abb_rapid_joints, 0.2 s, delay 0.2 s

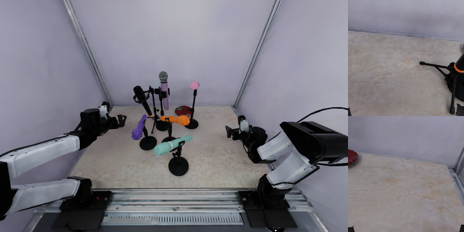R joints 0 91 12 70 -5 -8, 367 -379 120, 98 10 -17, 12 -99 12, 95. L joints -11 62 31 9 -1 -13, 360 337 197, 92 -15 -37, -8 -98 20, 95. Camera -167 3 662, 76 0 -65, 0 -100 0
T_ROB_R: MoveAbsJ [-0.2,91.0,11.6,70.2,-4.9,-8.0], vmax, fine, tool0;
T_ROB_R: g_MoveTo 95.2;
T_ROB_L: MoveAbsJ [-10.7,61.6,31.2,9.4,-1.5,-13.4], vmax, fine, tool0;
T_ROB_L: g_MoveTo 94.5;

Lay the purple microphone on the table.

T_ROB_L: MoveAbsJ [-20.2,64.0,60.4,-41.9,-0.6,-27.8], vmax, fine, tool0;
